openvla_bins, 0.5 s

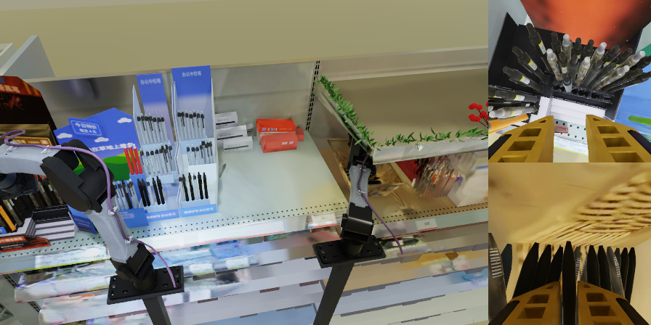R 562 63 1415, 50 80 32, 7 33 -94, 9. L -640 79 937, -23 29 93, 91 -27 31, 22. Camera 1004, 0 -76 -66

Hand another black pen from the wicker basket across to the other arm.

128 124 127 125 130 118 13 128 128 128 128 128 128 58
